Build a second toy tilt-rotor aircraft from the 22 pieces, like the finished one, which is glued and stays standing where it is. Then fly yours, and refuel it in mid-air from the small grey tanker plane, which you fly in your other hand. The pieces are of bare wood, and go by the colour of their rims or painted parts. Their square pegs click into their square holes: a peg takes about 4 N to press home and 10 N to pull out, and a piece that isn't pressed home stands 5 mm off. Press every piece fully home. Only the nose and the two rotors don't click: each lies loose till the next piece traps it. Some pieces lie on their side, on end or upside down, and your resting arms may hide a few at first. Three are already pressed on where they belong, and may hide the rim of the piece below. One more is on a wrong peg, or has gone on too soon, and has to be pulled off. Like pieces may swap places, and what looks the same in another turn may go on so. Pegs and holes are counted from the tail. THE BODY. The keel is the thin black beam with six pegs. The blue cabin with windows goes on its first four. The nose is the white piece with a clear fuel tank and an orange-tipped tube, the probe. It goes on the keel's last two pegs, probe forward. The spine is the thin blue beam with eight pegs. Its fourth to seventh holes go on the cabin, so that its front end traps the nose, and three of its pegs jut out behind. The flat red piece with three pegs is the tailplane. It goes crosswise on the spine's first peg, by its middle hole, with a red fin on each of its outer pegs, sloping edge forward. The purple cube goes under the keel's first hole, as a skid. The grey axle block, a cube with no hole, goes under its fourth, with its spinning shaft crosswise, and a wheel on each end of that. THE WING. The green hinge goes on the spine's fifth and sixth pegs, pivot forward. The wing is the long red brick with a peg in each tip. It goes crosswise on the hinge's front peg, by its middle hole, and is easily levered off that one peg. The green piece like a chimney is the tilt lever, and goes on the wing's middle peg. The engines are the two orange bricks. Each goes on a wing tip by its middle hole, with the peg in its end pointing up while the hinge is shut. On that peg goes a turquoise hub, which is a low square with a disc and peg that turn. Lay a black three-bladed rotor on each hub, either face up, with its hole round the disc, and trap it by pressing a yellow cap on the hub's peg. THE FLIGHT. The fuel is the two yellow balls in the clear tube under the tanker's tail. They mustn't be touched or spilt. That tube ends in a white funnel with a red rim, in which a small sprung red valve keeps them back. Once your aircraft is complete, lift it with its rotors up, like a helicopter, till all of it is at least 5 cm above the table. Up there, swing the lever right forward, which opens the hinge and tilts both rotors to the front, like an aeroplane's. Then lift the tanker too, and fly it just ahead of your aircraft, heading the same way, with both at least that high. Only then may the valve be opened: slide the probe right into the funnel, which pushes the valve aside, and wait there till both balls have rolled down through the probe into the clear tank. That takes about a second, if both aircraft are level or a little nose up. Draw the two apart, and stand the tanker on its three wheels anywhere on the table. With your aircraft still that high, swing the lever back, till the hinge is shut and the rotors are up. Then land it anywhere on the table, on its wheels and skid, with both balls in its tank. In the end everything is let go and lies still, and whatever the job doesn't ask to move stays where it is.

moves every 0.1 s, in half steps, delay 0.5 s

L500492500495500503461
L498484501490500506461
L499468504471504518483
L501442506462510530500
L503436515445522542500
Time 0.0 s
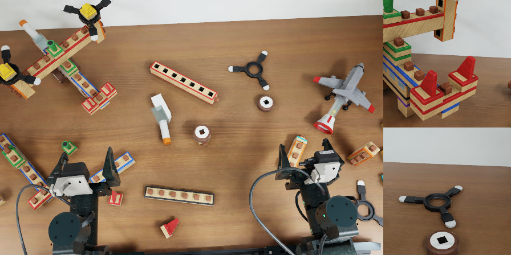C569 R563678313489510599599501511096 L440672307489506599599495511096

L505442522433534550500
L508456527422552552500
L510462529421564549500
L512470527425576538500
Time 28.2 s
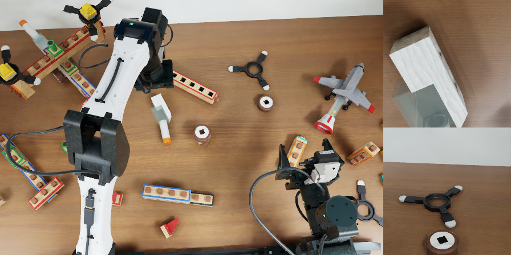C569 R563678313489511599599501511096 L475699362507600503598493518054

L486526499495488511500
L488526497496492509500
L488526497496494509500
L488526497494496509500
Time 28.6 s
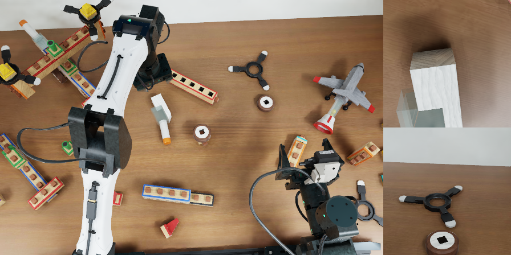C569 R563678313489511599599501511096 L473700365505600502592495539054

L489524495494496509500
L492520498494498507500
L498508500
hold
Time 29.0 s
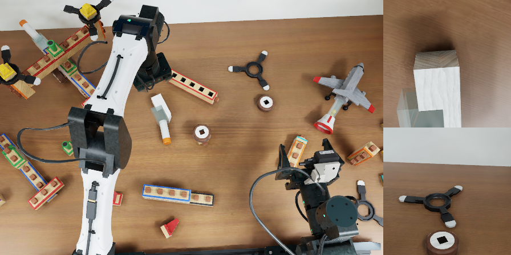C569 R563678313489511599599501511096 L472700365504600502590496543054

L503494505
L501494502
hold
hold
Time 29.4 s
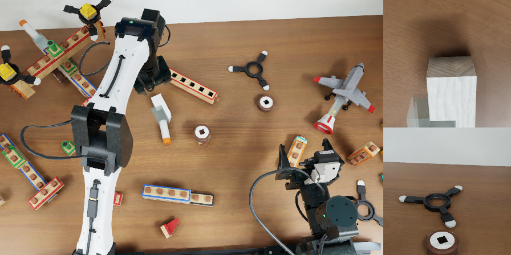C569 R563678313489511599599501511096 L471704364500600499590500544054

hold
L499508494
L500514490496500501500
L499538479494498501500
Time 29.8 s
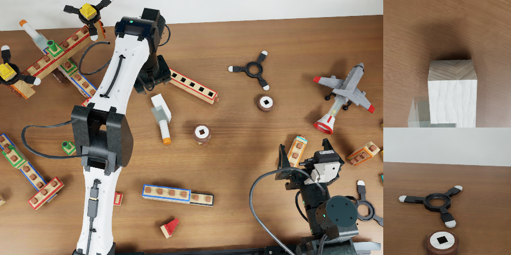C569 R563678313489511599599501511096 L470704365500600500589500545054

L499554477494498501500
L498558481
L500538498502498499500
L503526507507498497500
L502526500
L500522498
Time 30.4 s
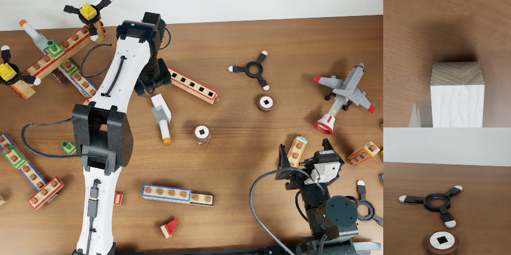C569 R563678313489511599599501511096 L470711362499600495589503545054

L500522498
L502518500502498499500
L501516502504498499500
L500512498
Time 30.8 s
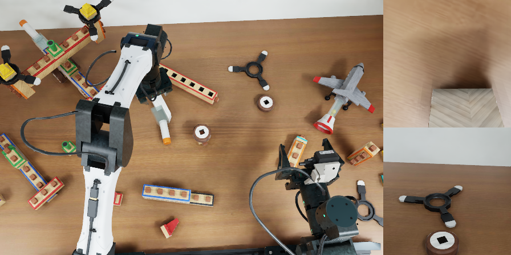C569 R563678313489511599599501511096 L470718363499600497589502546054

L499506494
L499502494
hold
hold
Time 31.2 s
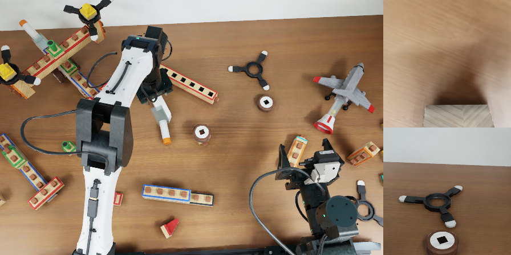C569 R563678313489511599599501511096 L471720364500600500589501546054

L500496498
L500490502
L501488502
L501488504
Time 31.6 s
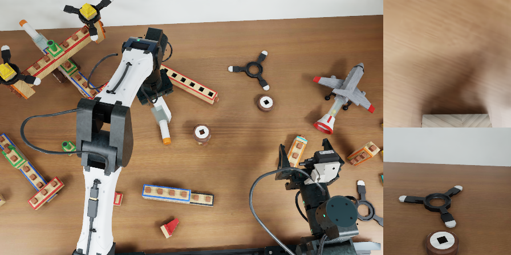C569 R563678313489511599599501511096 L470721364499600499589501546054

L501488504
L501488504
L501488504
L501488504
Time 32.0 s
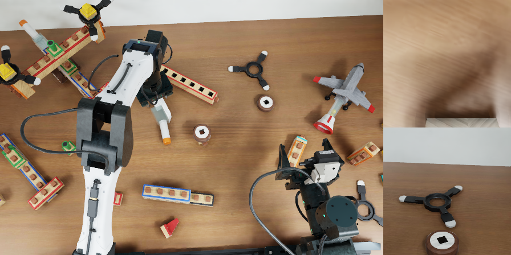C569 R563678313489511599599501511096 L470722363499600498588501547054

L501492502
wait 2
L500500500500502500460
L500500500500502500460
L500500500500502500466
L500500500500502500468
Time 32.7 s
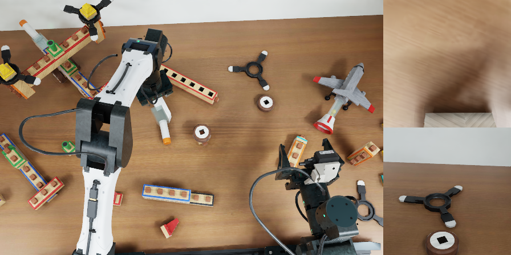C569 R563678313489511599599501511096 L470721364500600499588501547054

L500500500500502500468
L500500500500502500468
hold
hold
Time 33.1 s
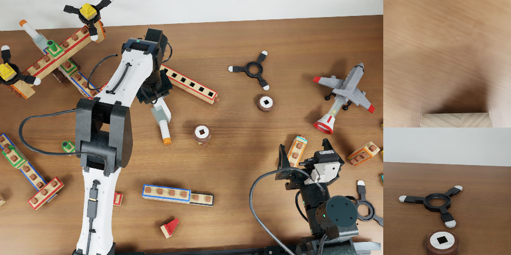C569 R563678313489511599599501511096 L470721364500600500588501547032

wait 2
L503484507502500499490
L504466511506500499490
L507438516509500498490
L511410521512498495490
L518408502506496493490
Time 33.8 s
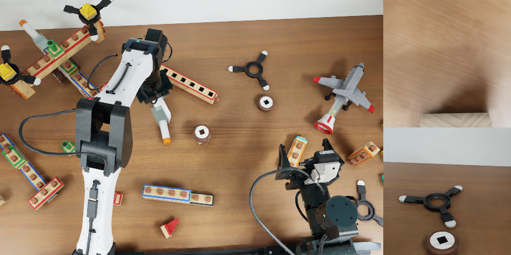C569 R563678313489511599599501511096 L470721364500600500589501546032

L525420479498494491490
L542444452486482482490
L559460440479472477490
L578462424470456468490
L588462406463446465490
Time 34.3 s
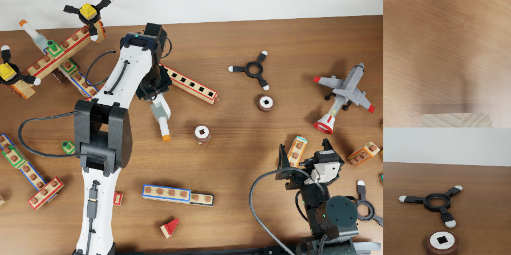C569 R563678313489511599599501511096 L470714364500600501589500546032

L594466391451436464490
L598468381441430463490
R500484500500500500461 L597478377432424467490
R500468500502500500461 L595486374425422470490
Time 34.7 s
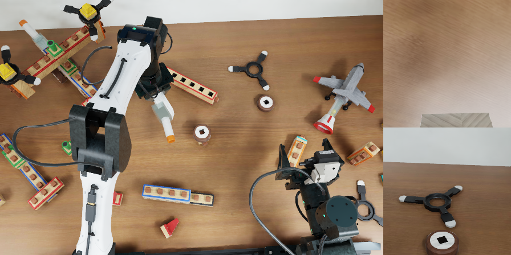C569 R563678313489511599599501511096 L475705356507599492584498554032

R494446501500498498483 L590486381422422475490
R487430501499496496500 L586484389421424477490
R469442503490486483500 L576480411430432482490
R452460503482480471500 L568474428434438484490
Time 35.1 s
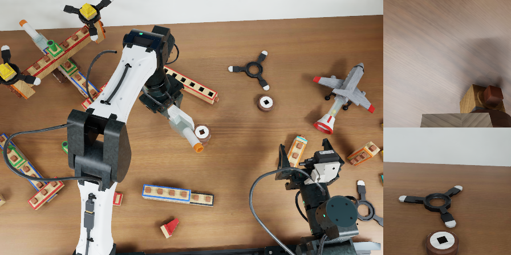C569 R563678313489511599599501511075 L487701339527593474564503577032

R434480503477472447500 L557472450445450487490
R428486501477468431500 L548474464456460488490
R432492500481464413500 L540478479468470488490
R438492500488462403500 L532480487474478490490
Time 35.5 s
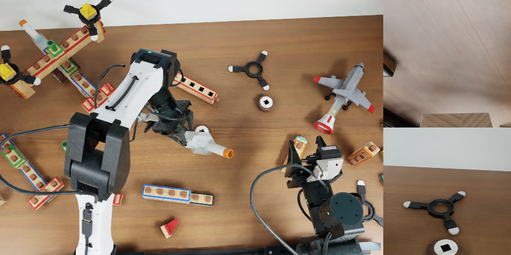C569 R560671313486514598599499514058 L497701320546577456537528589032

R439490496495458398500 L527484492481484492490
R440488492501454398500 L520488492485490492490
R443484491507450399500 L518490492487492493490
R443482491511448400500 L516490492489494493490
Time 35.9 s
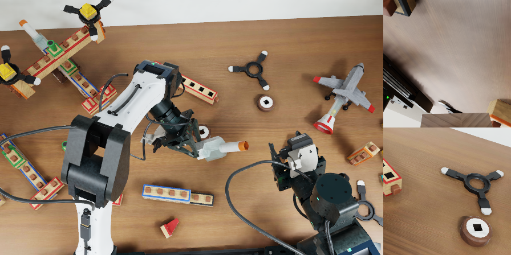C569 R546672312473539588589475539058 L502699314558566453520544587032

R439478488517446401500 L516492492489494493490
R438476485519442404500 L512494493491496496490
R439476481521442410500 L510496494493496496490
R445476481524444415500 L505498495
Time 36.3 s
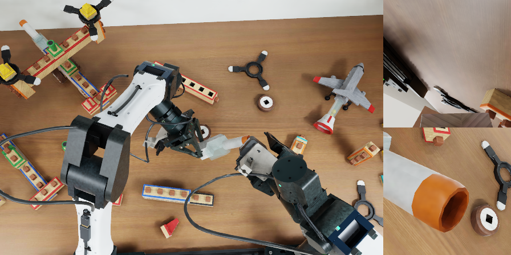C569 R533674309475561575549441564058 L503698314561564453517547586032

R457476484524452425500
R466476488524458434500
R487496495521470447500 L498504500
R502514500516478457500
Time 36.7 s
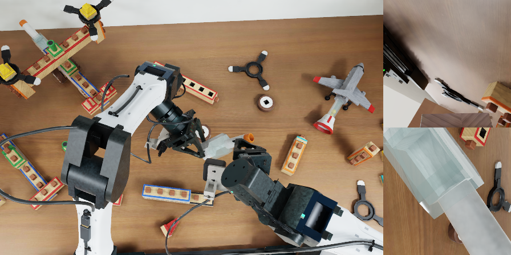C569 R523674305484570570496429570058 L505697313563561452517549585032

R509522504513488470500
R511532505509494478500
R505524505507496487500
R501512504508498494500
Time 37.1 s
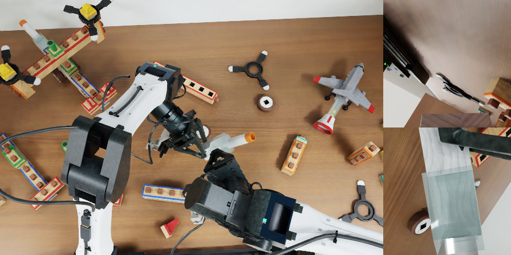C569 R515675300492570571450435558058 L506697313564560452516551585032

R501504502507498496500
R506506501505500495500
R506506501503500495500
R506506501503500495500
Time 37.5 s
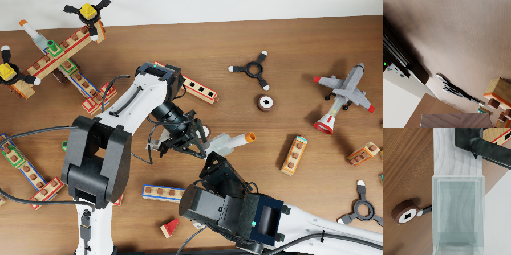C569 R515678301496567574438440551058 L506697313564560452516551585032

R506506501503500495500
R506506501503500495500
R504506499
R502504499
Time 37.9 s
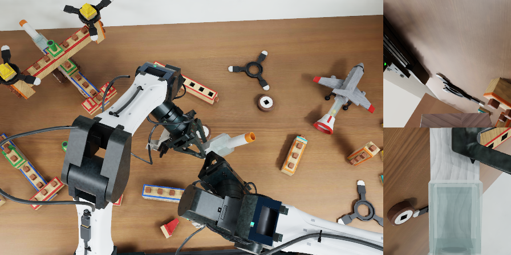C569 R514678301495566575439439550058 L506697313564560452516551585032

hold
hold
hold
hold
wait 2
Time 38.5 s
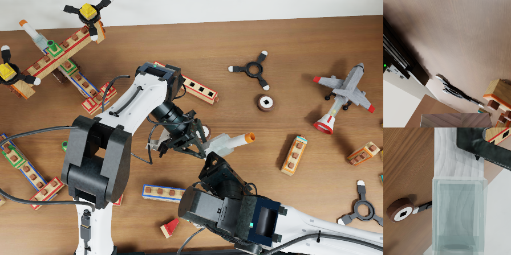C569 R515678301496565576437439549058 L506697313564560452516551585032

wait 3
R506508510499502498500
R514516518499506498500
R515530534499506496500
R516538547497506493500
R507540547497500493500
R499538541495496495500
R495532532495492497500
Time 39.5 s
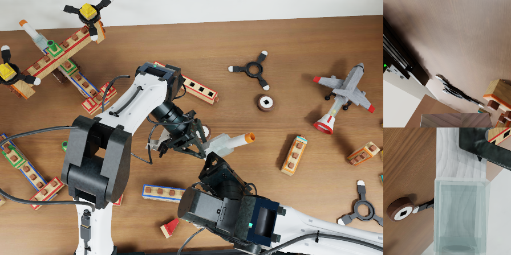C569 R515679301497565576437439549058 L506697313564560452516551585032

R496528526495492497500
R495524521495492497500
R495522519495494497500
R490514514494494501500
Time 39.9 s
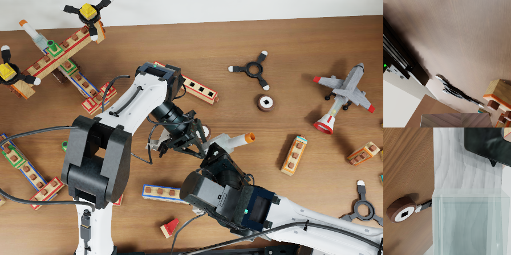C569 R516684310500563578440438550058 L506697313564560452516551585032

R488504509495492503500
R488500505497494503500
R493500503497496503500
R497502503
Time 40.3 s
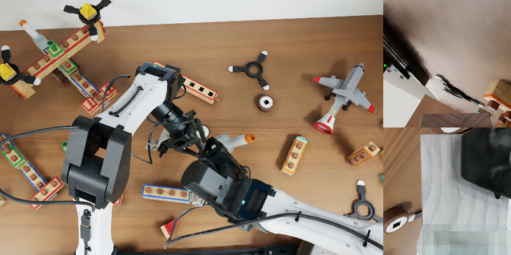C569 R515688314499563578438438549058 L506697313564560452516551585032

R497502503
hold
hold
R500502502498498501460
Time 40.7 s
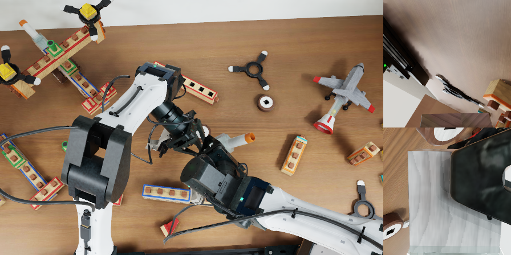C569 R514688315497563578437438548058 L506697313564560452516551585032

R500502502498498501460
R500500500498498500464
R498496501500500502469
R498496501500500502469
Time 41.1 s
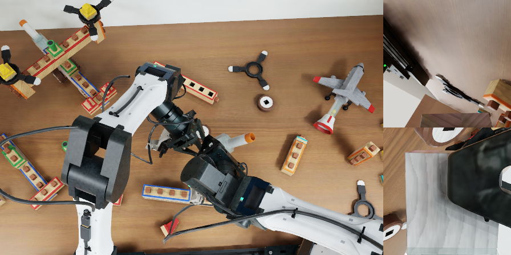C569 R514688315497563578437438548058 L506697313564560452516551585032

R498496501500500502469
R498496501
R500494502
R500494502
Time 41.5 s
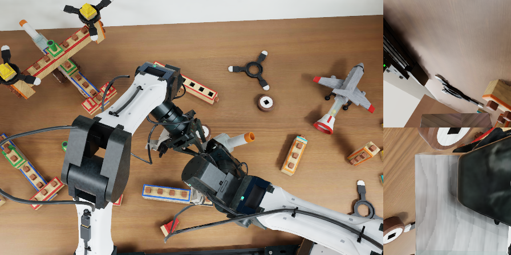C569 R514689315496564577437439548031 L505697313564560452516551585032

R498494501
R498494501
R498494501
R498494501
R498494501
R498494501
R498494501
R498496501
R498496501
R498496501
R498496501 L500500498500502500524
R498496501 L500500498500502500524
R498496501 L500500500500500500520
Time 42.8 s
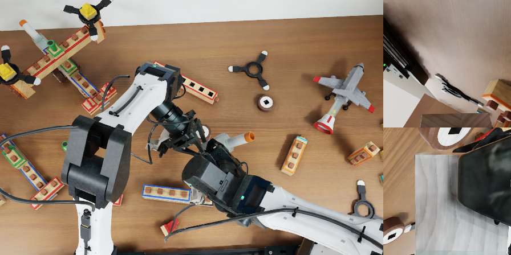C569 R514689315496564576437439548031 L506697313564560452516551585032

L497500503
L495500505
L495500505
L487494520500494502500
L480488532501492502500
L463470551506492499500
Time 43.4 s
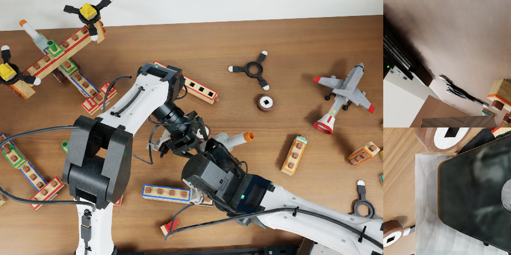C569 R513689315495565576437439548031 L506697312563560451518550585055

L448458566511492496500
L449460550515498495500
L456468529515504495500
L473482508511508496500
L486488505511510496500
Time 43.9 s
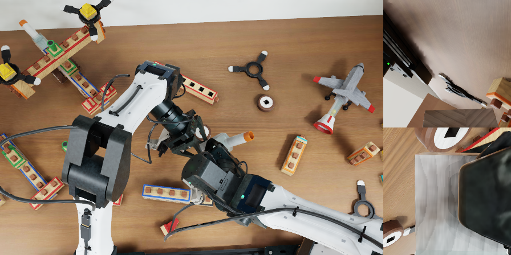C569 R513689315495565576437439548031 L505695313564560451516552584055

L492494508511506498500
L493496511510504500500
L493496511508502500500
L493496511508502500500
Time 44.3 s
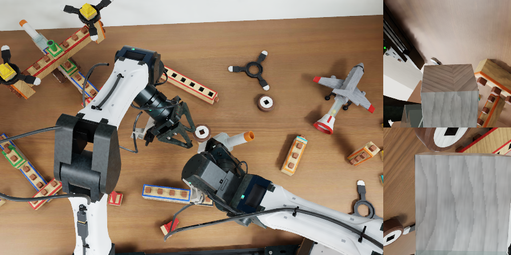C569 R513688315496565576437439548031 L497689319567559454515550585055

L493496511508502500500
L494498509506500501500
L494498507
L497498503
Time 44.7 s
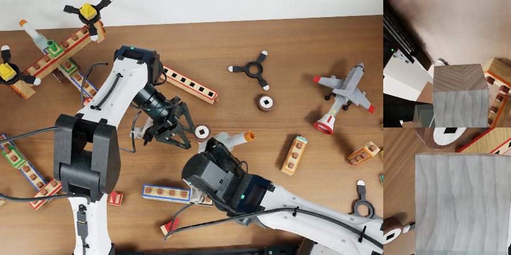C569 R514688315496564576437439548031 L497688318566559453517549586055

hold
hold
hold
R501500502 L495494511502498499500
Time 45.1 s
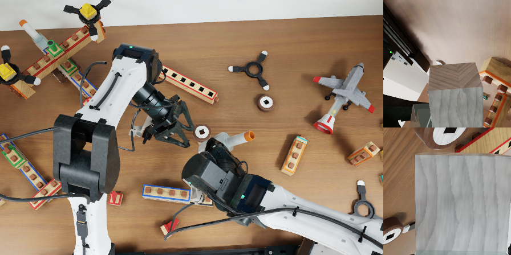C569 R514688315496564576438439548031 L496688319566560454518547587055

R503496505500502500490 L488492518504498499500
R501506496491506510490 L471478508515502497500
R500514490481510520490 L459470490521506499500
R498530473459520536490 L442458476542516497500
R490544455443526550490 L427444469563524496500
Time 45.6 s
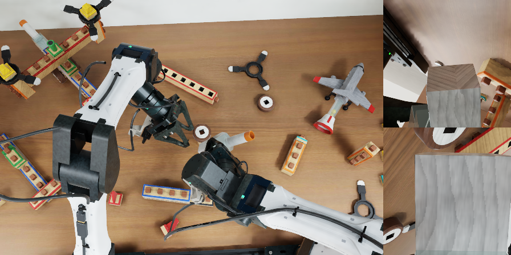C569 R514688315496564577438438548031 L496688320566561455517546587055

R480546436430536562490 L422450471576534499500
R473544422421544566490 L422464471579540504500
R471536413418550561490 L434484474570542508500
R470528409419552557490 L442494476561542510500
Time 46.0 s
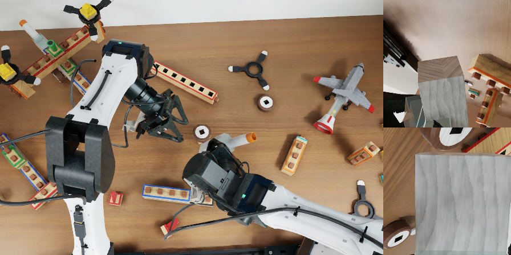C569 R516691314497570572443440556031 L490685322566564461518537591055

R475524412424550546490 L455502481547536511500
R481524415428546534490 L467504484537530511500
R487540417434542526490 L480506489525524508500
R489556417438538518490 L488508491517518506500
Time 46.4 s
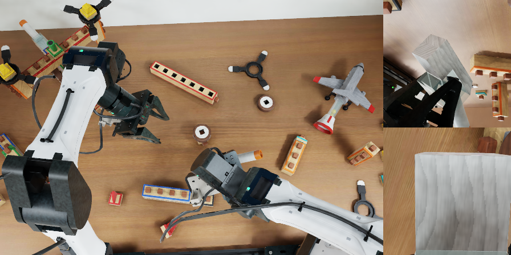C569 R517698305492587549467451581031 L479676320563575479530502595055

R492562437452526511490 L492508492509512504500
R496560454465516508490 L494506490505508503500
R489536475479508510490 L496504489
R490522481486504509490 L498502489
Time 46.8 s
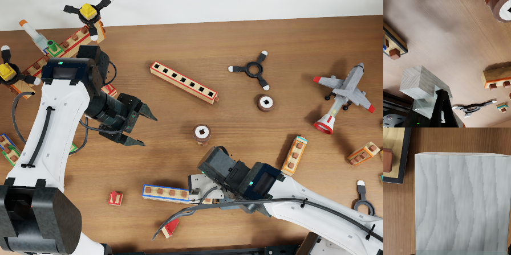C569 R516703293483597519499480598031 L472675319556582490546480587055

R496518483486502505490 L498502489
R503520478485500501490 L498502489
R505520479484500498490 L500502492
R505518479486500499490 L499500494
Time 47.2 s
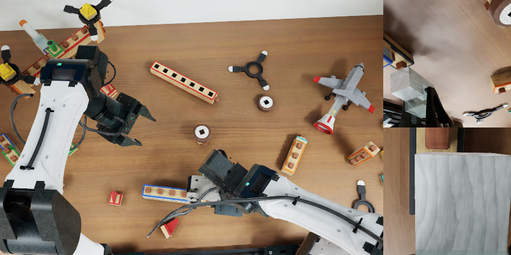C569 R515709289478597509510493599031 L472676319555583490550477584055

R505518479486500499490
R505518479486500499490
R505516481488498499490
R503510486490500500490
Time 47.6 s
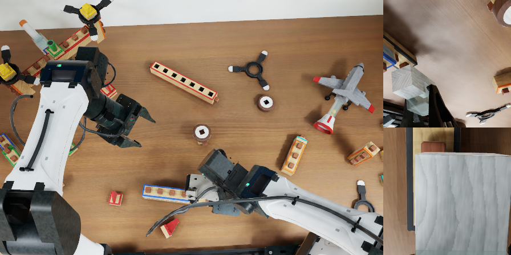C569 R513709289475596510512493599031 L471676319554584490550477583055

R502504492
R501502496
hold
hold
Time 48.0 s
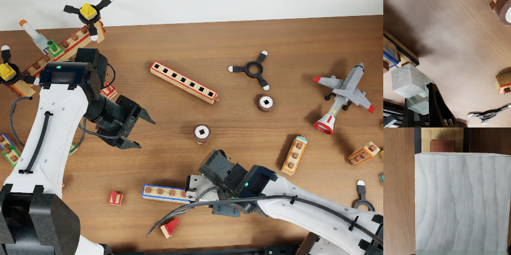C569 R513711287476597506512497599031 L471676318554584490551477583055

hold
hold
R492500500500498500490
R484500500
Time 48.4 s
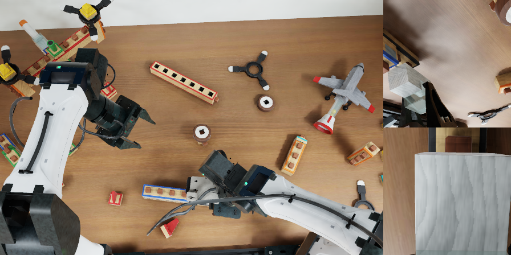C569 R513711286475597503512500599031 L471676318554584490551477583055

R475500502500496500490
R465496508
R466498506504496501490
R472504504
R476502505503498503490
R477500509505500503490
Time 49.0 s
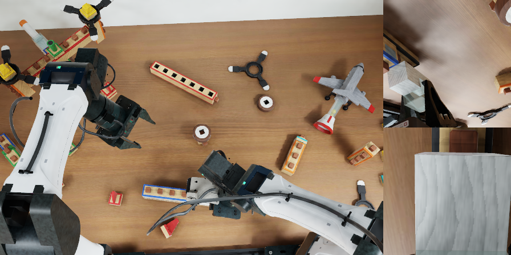C569 R514713286477597502512501599031 L471676318554584490551477583055

R480500508505498503490
R482500506
R485500505
R485500505
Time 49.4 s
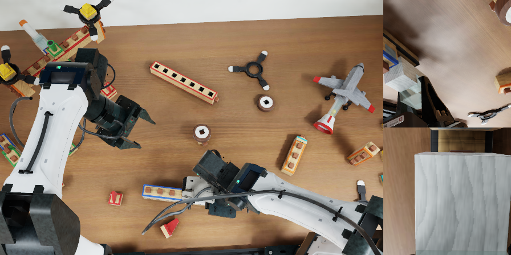C569 R511713287477597502512501599031 L471676318554584490551477583055

R486500505
R488500505
R489500504
R489500504
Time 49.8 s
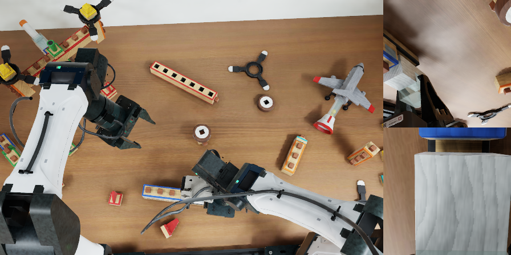C569 R510713287476597502512501599031 L471676318554584490551477583055

R489500504
R489500504
R489500504
R489500504
R489500504
R489500504
R489500504
R490492506503498503490
R492486506503500505490
R491490502501498502490
R492492498500498498490
R492496500
R492500500502496499490
R489500504504496499490
R486498505506498501490
R486498505
R490494506
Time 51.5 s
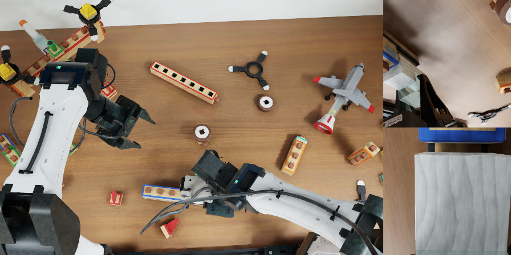C569 R510713287476597502513501599031 L471676318554584490551477583055

R493494504
R493494504
R493494504
R493492504
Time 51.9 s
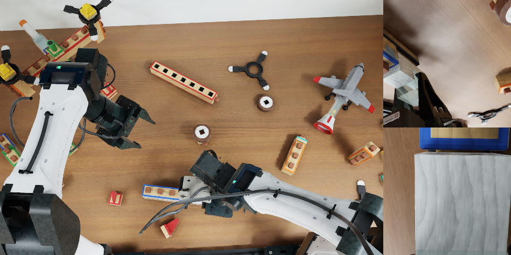C569 R509714287476597502512501599031 L471676318554584490551477583055

R493492504
R493494504
R493492504
R495494505
R495494505
R495494505
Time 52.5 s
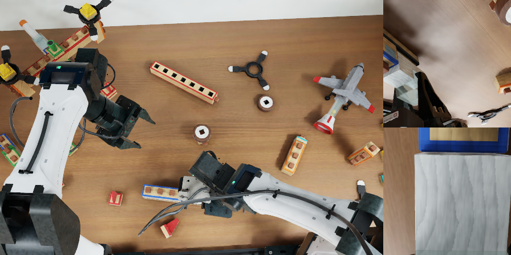C569 R509714287477597503512500599031 L471676318554584490551477583055

R495494505
R495494503
R497496503
hold
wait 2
